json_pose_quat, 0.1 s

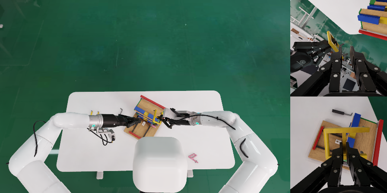R 522 -74 301, 27 65 -71, 96 -19 19, 6. L 489 48 332, 26 -78 -57, 68 56 -46, 15. Camera 75 8 1393, 47 1 -88, 4 -100 1
{"right": {"position": [0.522, -0.074, 0.301], "rotation": [0.167, -0.689, -0.615, -0.345], "gripper": 0.006}, "left": {"position": [0.489, 0.048, 0.332], "rotation": [0.281, 0.283, 0.839, -0.371], "gripper": 0.015}}

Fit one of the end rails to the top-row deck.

{"right": {"position": [0.522, -0.073, 0.301], "gripper": 0.000}, "left": {"position": [0.492, 0.026, 0.335], "rotation": [0.257, 0.221, 0.852, -0.399], "gripper": 0.016}}
